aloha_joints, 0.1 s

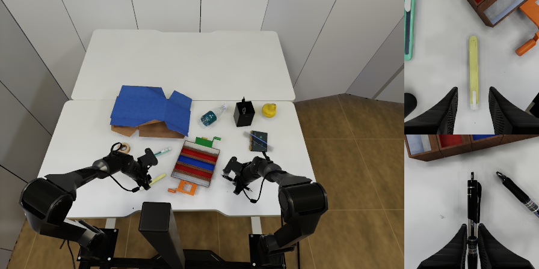R joints 11 94 -37 26 30 -72, 250 -202 37, 12 26 -96, 89 -46 -1, 10. L joints -27 86 -40 -9 35 33, 237 163 68, 15 -20 -97, -80 -60 0, 35. Camera -144 -48 997, 54 0 -84, 4 -100 3
[-0.472, 1.510, -0.700, -0.163, 0.608, 0.583, 0.35, 0.199, 1.645, -0.640, 0.449, 0.521, -1.259, 0.10]

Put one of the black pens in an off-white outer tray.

[-0.472, 1.510, -0.700, -0.163, 0.608, 0.583, 0.35, 0.235, 1.674, -0.797, 0.356, 0.650, -1.149, 0.00]
